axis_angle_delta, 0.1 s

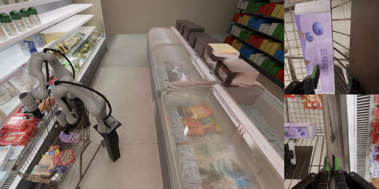R 427 -91 309, -3 -4 -100, 63 -77 1, 10. L 261 75 91, -6 -6 -100, -82 -57 9, 58. Camera 408 1348 1426, -57 -54 -62, -69 72 0

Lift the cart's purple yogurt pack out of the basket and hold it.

right position: 1.4 1.7 -0.1; rotation: 0.88 -0.48 0.00 2.5; gripper: 0.0
left position: 1.0 0.7 1.7; rotation: -0.68 -0.69 0.26 0.3; gripper: 5.8
